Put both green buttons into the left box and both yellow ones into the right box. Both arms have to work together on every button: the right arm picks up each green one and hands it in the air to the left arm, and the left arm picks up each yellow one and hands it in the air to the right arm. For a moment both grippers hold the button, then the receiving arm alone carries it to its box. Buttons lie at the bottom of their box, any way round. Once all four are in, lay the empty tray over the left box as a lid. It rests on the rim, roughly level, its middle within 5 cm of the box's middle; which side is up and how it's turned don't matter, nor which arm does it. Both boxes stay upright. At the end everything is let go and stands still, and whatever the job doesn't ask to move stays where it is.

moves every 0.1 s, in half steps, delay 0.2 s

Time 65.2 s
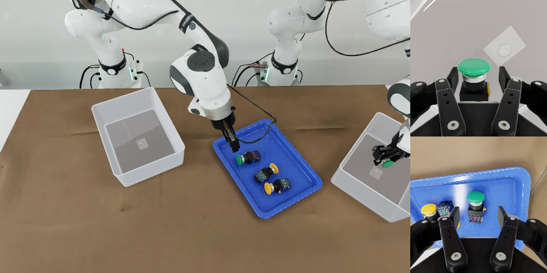C555 R527692374530595494470515594059e425600459 L667715372500600500400500490058e614597466

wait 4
R518508501500502506500 L502492500
R536516504499504512500 L502482500
R562528505497504520500 L502468500
R588536498497506524500 L502458500
R605548487497506526500 L504450500
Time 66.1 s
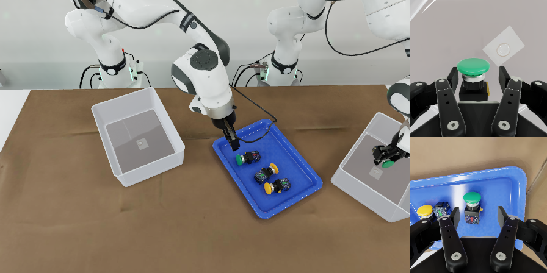C555 R528693376527596494470514594059e426601459 L667714372500600500400500490058e613596467

R611562477497506526500 L506434500
R610574469497506526500 L508420498
R588582462497504518500 L510410498
R568584459496502510500 L512404499
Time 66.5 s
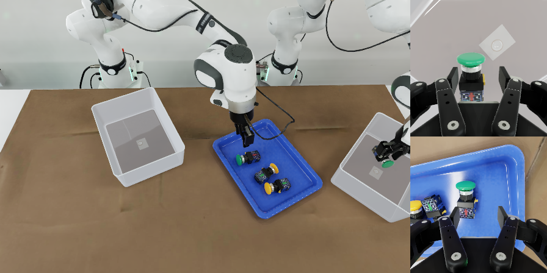C555 R540697380511599494471509595059e437609458 L666706372498600499400498491058e613594471

R544584458496502504500 L512402501504496496500
R526580461 L510404500504496496500
R522570467 L500408500504494496500
R523562471494500502500 L490410500502494494500
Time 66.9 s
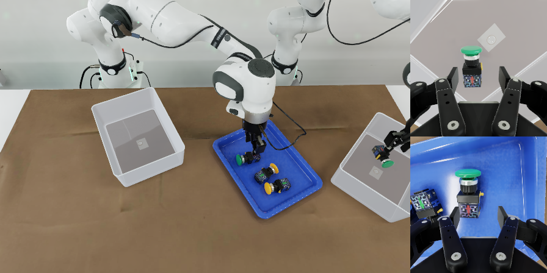C555 R546707379507600494472508596059e445620454 L665693373498600499400498492058e612591475

R525546475492498500500 L472420501502494500500
R525540481494498500500 L458428504502494504500
R525538485494498500500 L442442507501494512500
R523538485 L432454507499494516500
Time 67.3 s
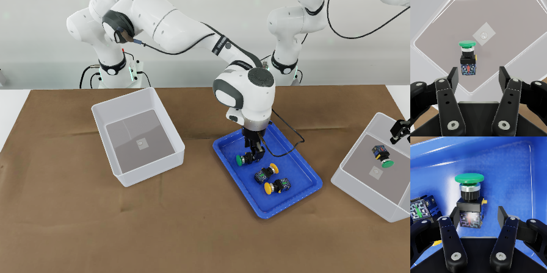C555 R546711377507600494473507596059e447623453 L661679373496600500400496492058e611589480

R523538485 L424470505499494518500
R523538485 L428482503499494518500
R523536489 L434492503499494516500
R520536493 L454498504500494510500
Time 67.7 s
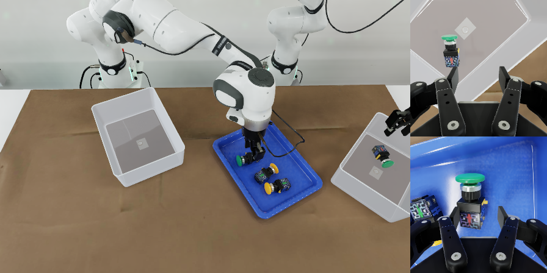C555 R546711376507600493472508596059e447624453 L652673375489599500401489493058e609587483

R520534495498500500460 L462500506500494508500
R520532495498500500460 L464500506500492508500
R516530499500500500460 L464498506500492508500
R513538513504500502460 L466498504500492508500
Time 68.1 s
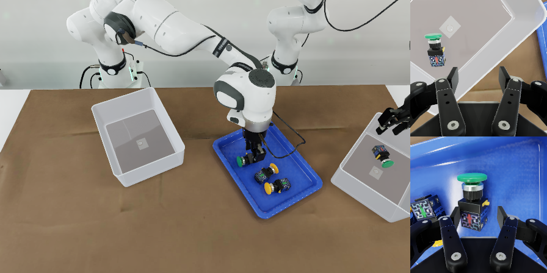C555 R547711373508599490472512595040e448625453 L645672375484599500402484493058e608586485

R511540513504500502463 L470496505500494508500
R511540513504500502463 L472496503500494506500
R511540513504500502463 L472498503500494506500
R511540513 L472498503498492506500
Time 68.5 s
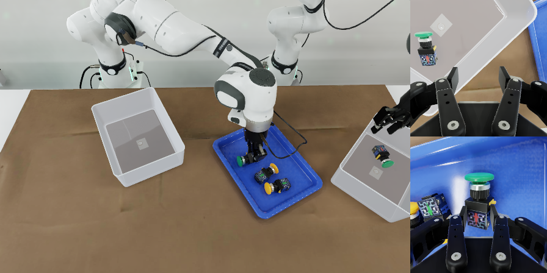C555 R548711373508599490472512595037e448625453 L642672376481598500402481493058e608586486

R511540513 L478498503500492506500
R511540513 L484498501500492504500
R511540513 L490498500500494502500
R511540513 L492500500500494502500
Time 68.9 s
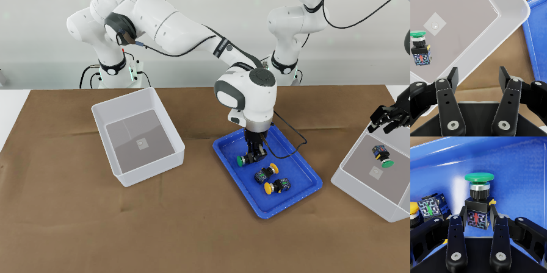C555 R548711373508599490472512595037e448625453 L639672376480598499402480493058e608586487

R511540513 L492500500500494502500
R511540513 L492500500500494502500
R511540513 L492500500500494502500
R511540513 L494500500
R511540513
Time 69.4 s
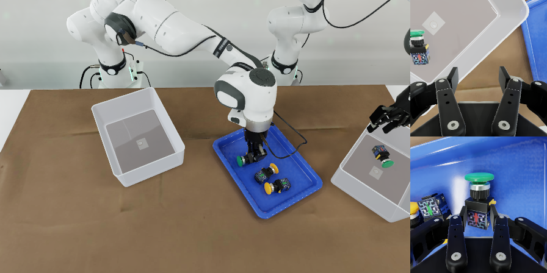C555 R548711373508599490472512595037e448625453 L638672376479598499403479491058e608586487

R511540513
R511540513
R511540513
R511540513 L502500496
